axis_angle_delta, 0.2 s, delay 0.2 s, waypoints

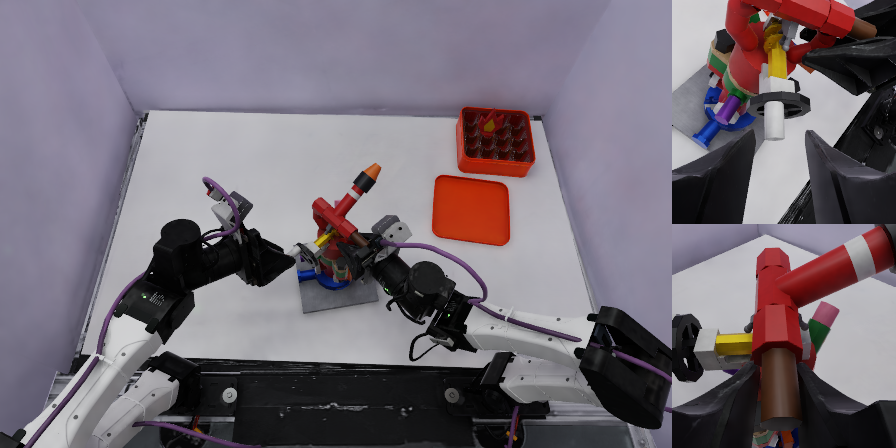R 242 -13 217, 75 66 1, 66 -75 -1, 23. L 204 106 234, 53 -81 -26, -66 -58 48, 36. Camera -166 15 965, 51 0 -86, 0 -100 0

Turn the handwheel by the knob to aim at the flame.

right position: 0.2 -0.2 0.0; rotation: -0.69 0.05 -0.73 0.4; gripper: 0.0
left position: 1.0 -0.9 -0.5; rotation: -0.11 0.05 0.99 2.1
